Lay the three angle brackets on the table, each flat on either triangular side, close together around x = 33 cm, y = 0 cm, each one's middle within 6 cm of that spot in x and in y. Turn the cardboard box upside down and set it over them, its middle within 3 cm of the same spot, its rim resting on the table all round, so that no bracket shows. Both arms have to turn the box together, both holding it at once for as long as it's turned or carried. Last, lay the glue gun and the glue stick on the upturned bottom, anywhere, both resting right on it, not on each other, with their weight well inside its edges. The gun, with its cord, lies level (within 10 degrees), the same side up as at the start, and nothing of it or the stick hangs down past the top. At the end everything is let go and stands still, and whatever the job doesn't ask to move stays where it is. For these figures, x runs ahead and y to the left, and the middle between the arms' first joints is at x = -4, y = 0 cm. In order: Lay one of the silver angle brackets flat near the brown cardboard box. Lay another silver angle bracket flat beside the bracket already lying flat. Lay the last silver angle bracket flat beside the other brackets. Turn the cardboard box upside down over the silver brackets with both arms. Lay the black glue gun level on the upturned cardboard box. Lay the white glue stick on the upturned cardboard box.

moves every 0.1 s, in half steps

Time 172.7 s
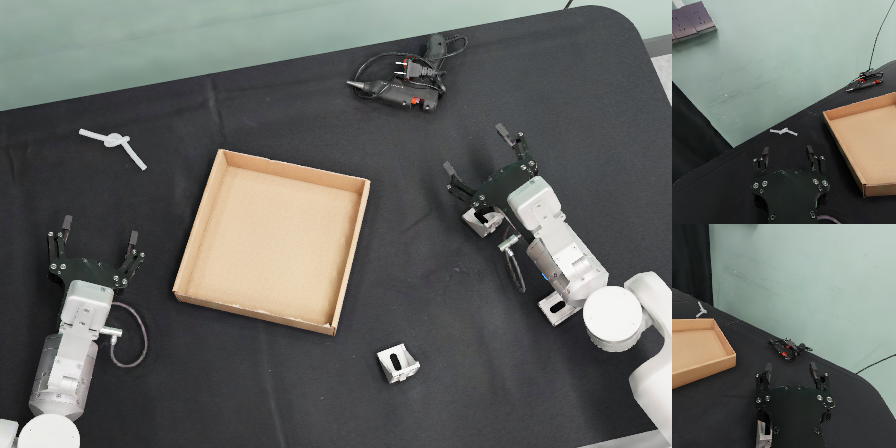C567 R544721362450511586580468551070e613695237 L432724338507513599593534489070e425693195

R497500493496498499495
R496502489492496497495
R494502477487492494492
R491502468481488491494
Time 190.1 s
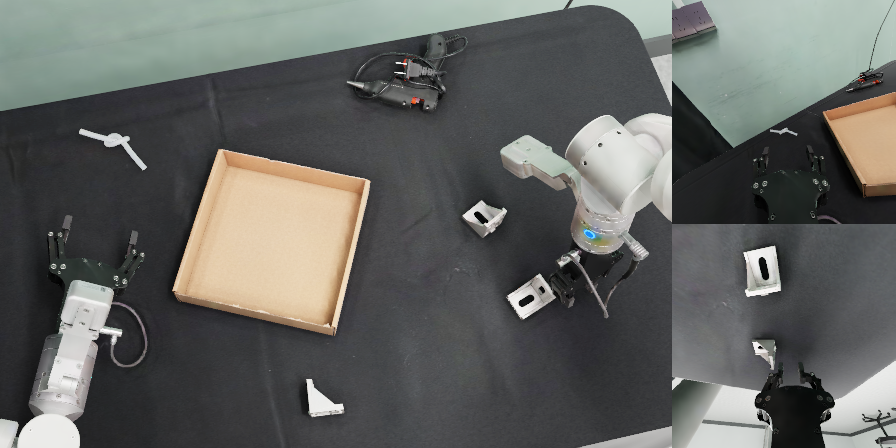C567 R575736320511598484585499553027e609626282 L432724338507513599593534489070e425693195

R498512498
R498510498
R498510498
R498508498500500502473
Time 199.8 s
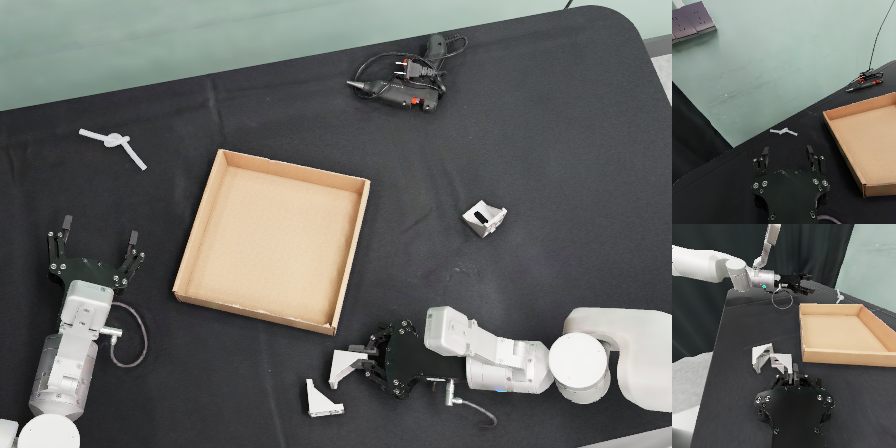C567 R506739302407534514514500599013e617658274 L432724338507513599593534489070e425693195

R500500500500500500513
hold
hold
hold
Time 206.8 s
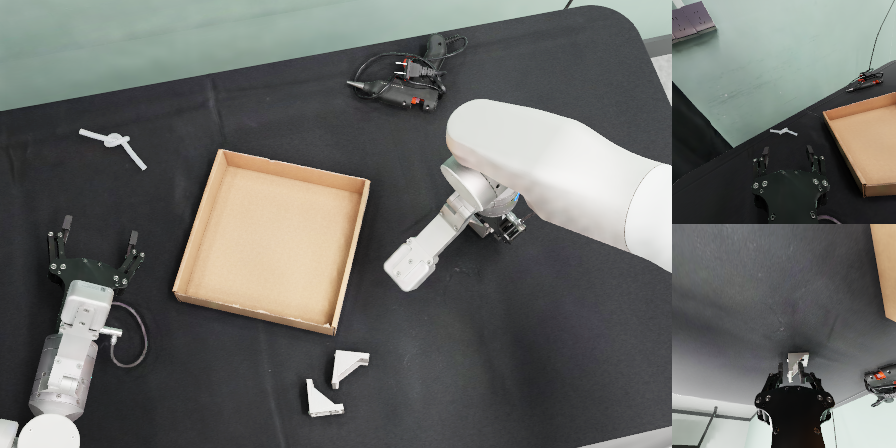C567 R551738344518597516436500577022e589632289 L432724338507513599593534489070e425693195

R500504500500500498472
R502502500500500498484
R502502500500500498495
R502502500500500500495
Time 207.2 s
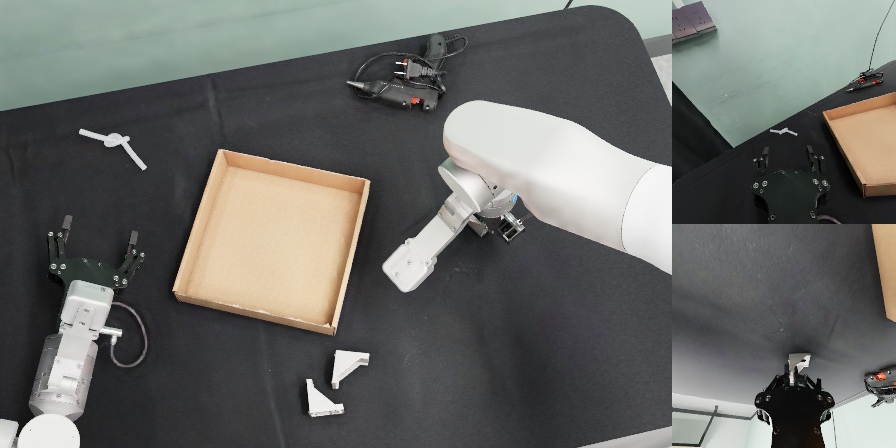C567 R551738344519597516436500577006e589632289 L432724338507513599593534489070e425693195

R502502500500498500495
hold
hold
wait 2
R500496498
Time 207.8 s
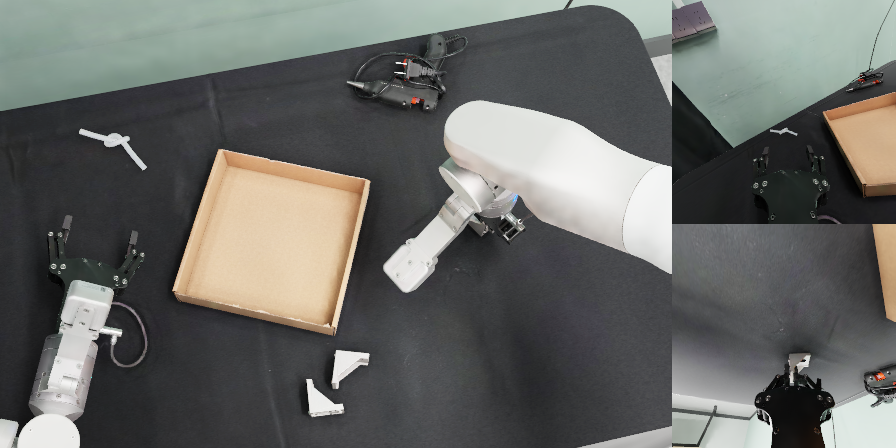C567 R551738344519597516436500577006e589632289 L432724338507513599593534489070e425693195

R500490498
R499472496495506505495
R495458495492510511495
R486446489491512519495
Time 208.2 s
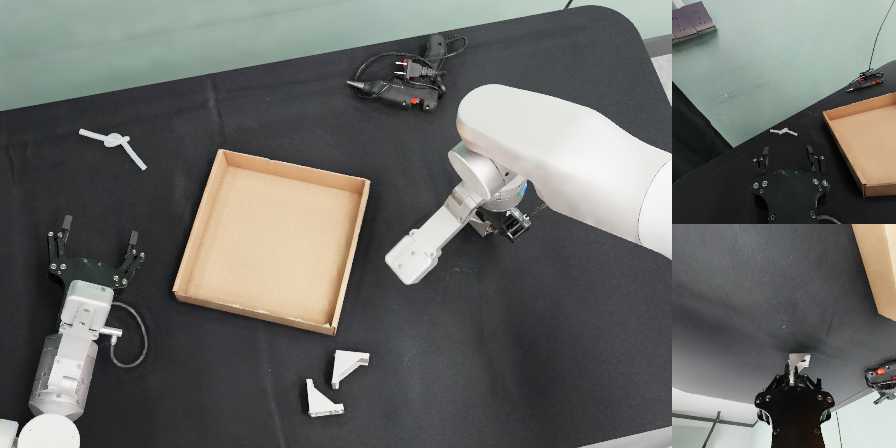C567 R551734343516598512438501579006e591630288 L432724338507513599593534489070e425693195

R479444478486514522495
R475448469483518528495
R470454463483520530495
R467464454485520530495
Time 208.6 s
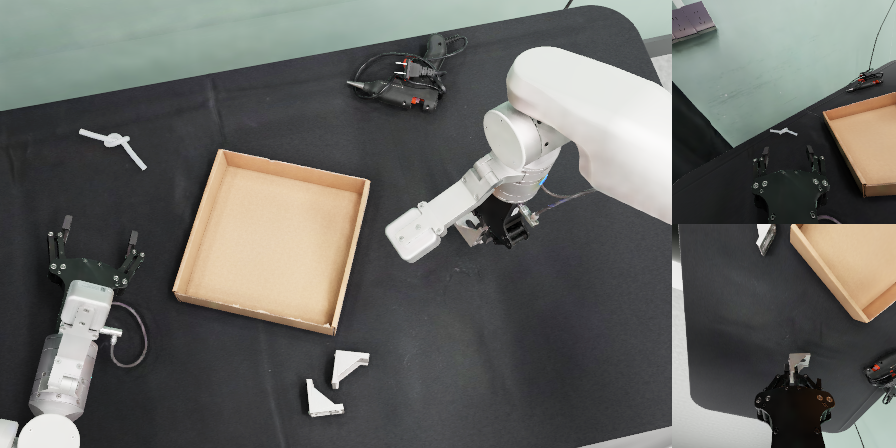C567 R546725336499600498448501586006e600627286 L432724338507513599593534489070e425693195

R464472449485520530495
R463480445487520530495
R463484445487520532495e550504478
R464490439487518532495e551510474
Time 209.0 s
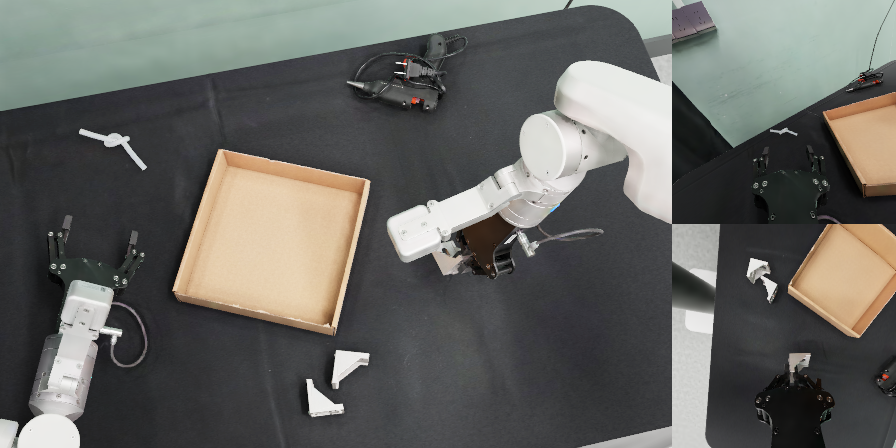C567 R538721324475596490462500592006e610628282 L432724338507513599593534489070e425693195

R467492444489518531495
R465494439488518533495
R465498439488520533495
R464502439490520533495
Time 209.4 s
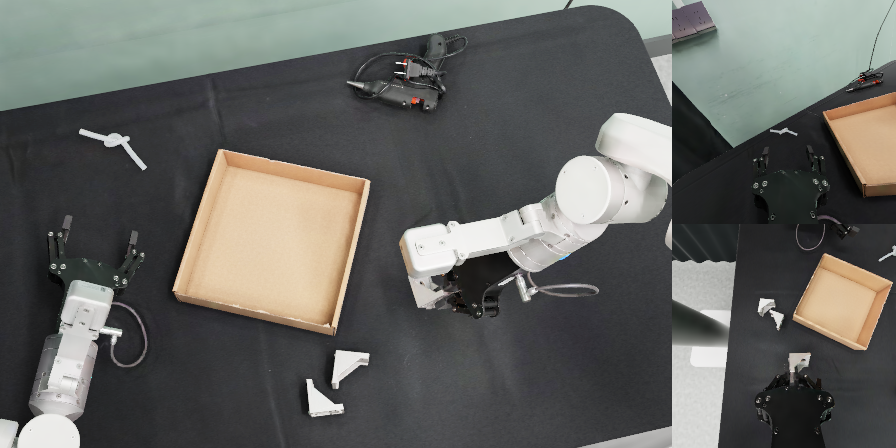C567 R530719312449585489477499597006e622634274 L432724338507513599593534489070e425693195

R464504437490518533495
R464506435492518533495
R466508438494518534495
R466512438494518534495
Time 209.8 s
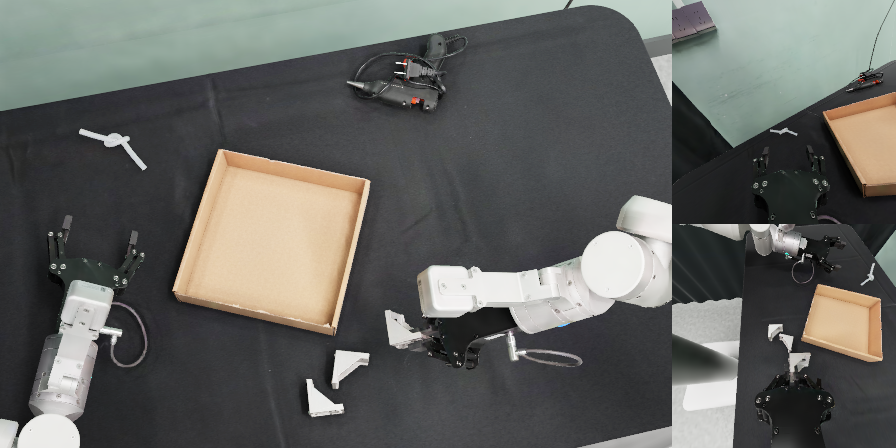C567 R523720301431572493489498599006e630639267 L432724338507513599593534489070e425693195

R468518438494518534495
R469528440494518534495
R473536443494518534494
R480546450497518530494
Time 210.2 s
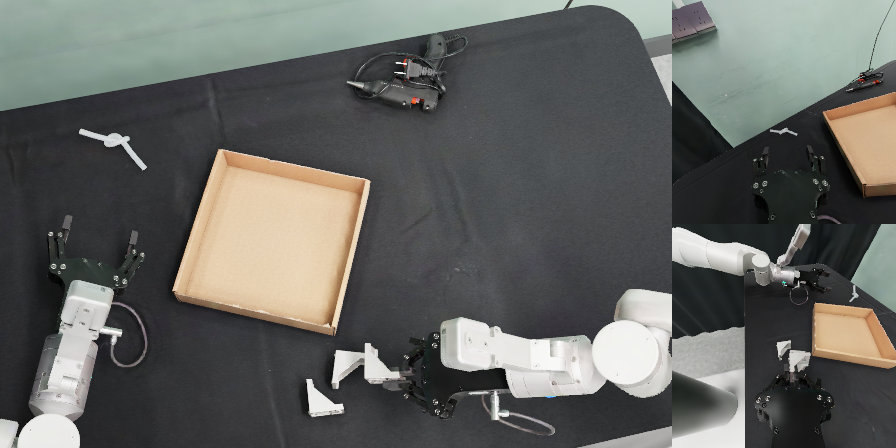C567 R515723292414551504503498600006e633647262 L432724338507513599593534489070e425693195

R487550459498514526494
R492540472497508516494
R497538483498506510494e493536495
R495530491499506508494e490534496
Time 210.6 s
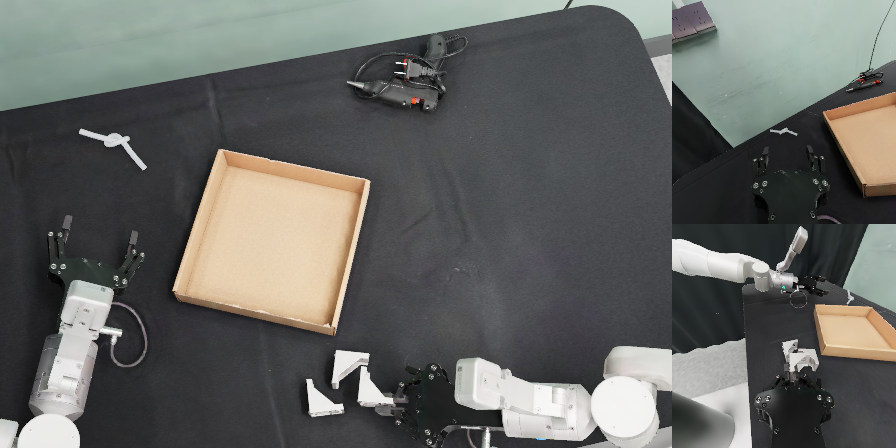C567 R513732286408538511512499599006e631655261 L432724338507513599593534489070e425693195

R495530493499506508494
R495522495501504508494
R497516495
R498514498
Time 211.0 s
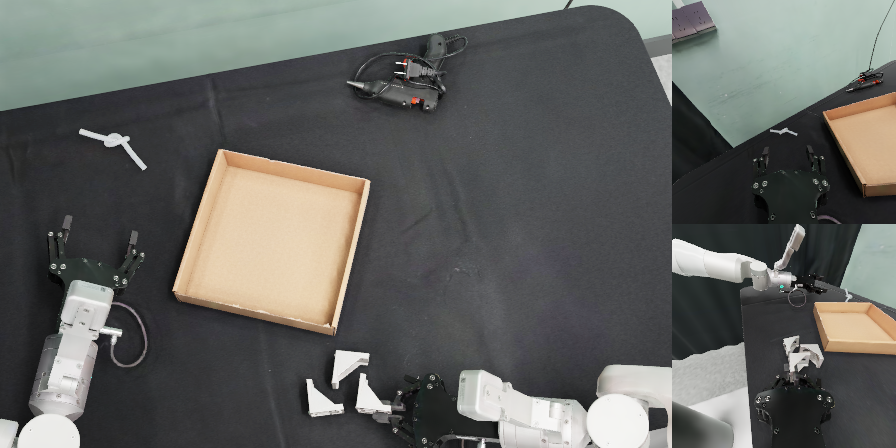C567 R513736285407534513514500599006e630659261 L432724338507513599593534489070e425693195

R498514500
R498516500
R498514498500500502495
R498510498
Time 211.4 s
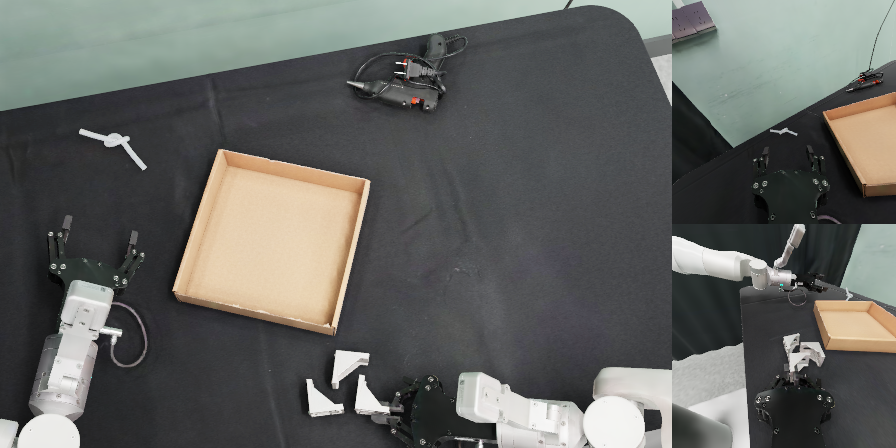C567 R512738285407534514514500599006e629660262 L432724338507513599593534489070e425693195

R500510498
R500506500500500500517
R500504500500500500517
R500502500500500500513
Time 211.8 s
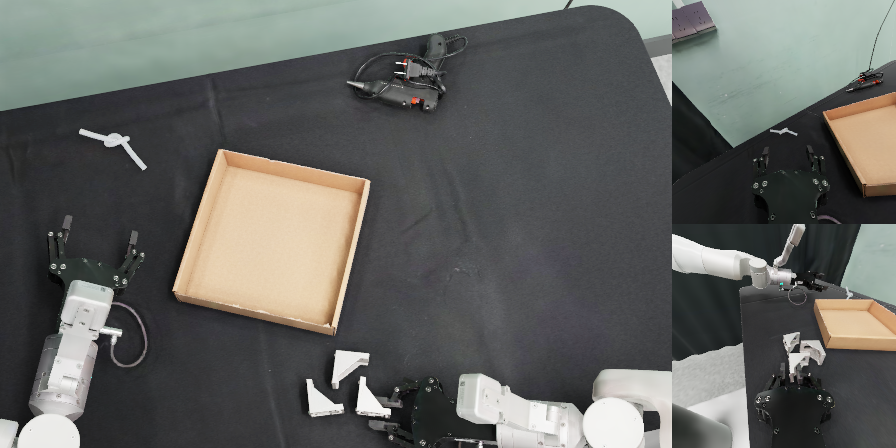C567 R513739285407533514515500599019e628661262 L432724338507513599593534489070e425693195

hold
hold
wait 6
R504498499 L504500503496500499493
R509498497 L507502505494498499493
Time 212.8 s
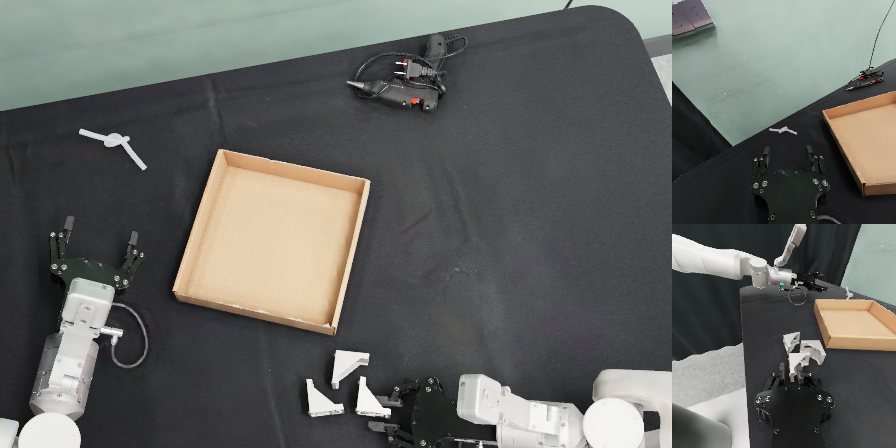C567 R513739285407533514514500599021e629660261 L432725338506515599593534489066e425693196

R525488496 L514498511490498496488
R536478494 L522498514485498495492
R539464509501502496500 L530496517481500495488
R537452518501502494500 L533496520479498492492
